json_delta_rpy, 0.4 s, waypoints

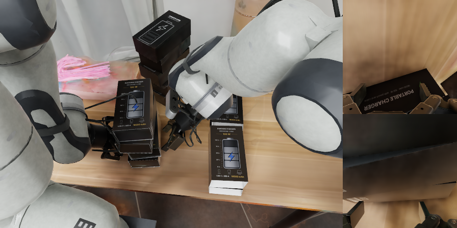R 345 199 26, -29 60 -74, 96 16 -24, 88. L 331 328 27, 38 -54 -75, 92 16 35, 88. Camera -47 51 780, 55 15 -82, 16 -98 -8

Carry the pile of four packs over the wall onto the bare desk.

{"right": {"position": {"x": 0.6, "y": 8.1, "z": -5.2}, "rotation": {"roll": -0.5, "pitch": -0.1, "yaw": -0.5}}, "left": {"position": {"x": -3.5, "y": -10.1, "z": 2.3}, "rotation": {"roll": 0.2, "pitch": 0.2, "yaw": 0.3}}}
